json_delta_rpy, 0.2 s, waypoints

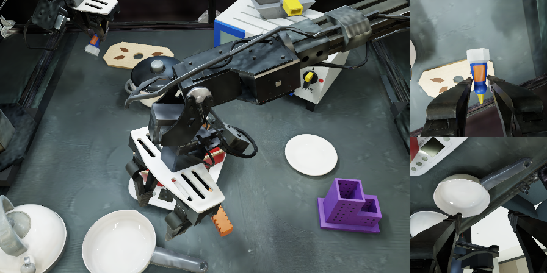R -209 81 115, -20 25 -95, -79 -61 1, 59. L 238 260 112, 15 5 -99, 39 92 10, 17. Camera -425 2 559, 63 2 -77, 1 -100 -2

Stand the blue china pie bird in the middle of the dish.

{"right": {"position": {"x": -2.1, "y": 0.0, "z": -3.0}, "rotation": {"roll": -0.1, "pitch": -0.1, "yaw": 0.3}, "grip": 0.92}, "left": {"position": {"x": -1.4, "y": -26.8, "z": 15.6}, "rotation": {"roll": -3.3, "pitch": -8.8, "yaw": -6.8}, "grip": 0.06}}
